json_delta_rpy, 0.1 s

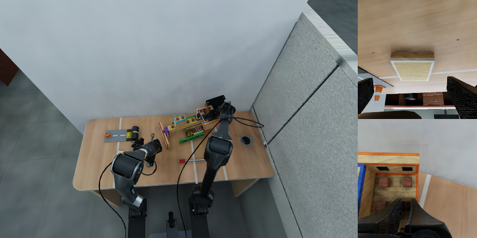R 468 -273 110, 49 12 -86, 30 -95 4, 13. L 251 206 53, 14 68 -72, -98 18 -2, 98. Camera -173 -37 1026, 56 -3 -83, -4 -100 0

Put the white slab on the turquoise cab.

{"right": {"position": {"x": -5.2, "y": -7.7, "z": -0.3}, "rotation": {"roll": 0.1, "pitch": 0.1, "yaw": -2.5}, "grip": 0.00}, "left": {"position": {"x": -0.2, "y": 0.4, "z": 0.5}, "rotation": {"roll": -0.2, "pitch": 0.2, "yaw": 0.1}, "grip": 1.00}}
